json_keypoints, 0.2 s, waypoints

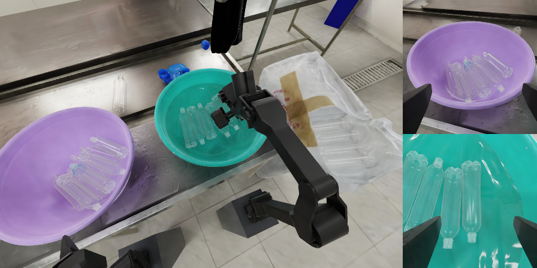R 363 -268 229, 65 -17 -74, 10 -95 30, 71. L 90 260 374, 85 28 -44, 31 -95 -1, 86. Camera 49 -19 716, 44 -17 -88, -36 -93 0
{"right": {"points": [285.6, -248.3, 317.9, 358.5, -225.5, 214.8, 367.8, -311.3, 242.2]}, "left": {"points": [-12.1, 226.5, 425.9, 106.9, 210.0, 373.2, 74.0, 310.8, 374.0]}}

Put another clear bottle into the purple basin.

{"right": {"points": [289.0, -249.2, 313.4, 361.6, -226.2, 210.3, 371.0, -311.8, 237.3]}, "left": {"points": [-12.3, 226.4, 426.0, 106.7, 209.9, 373.3, 73.9, 310.7, 374.3]}}
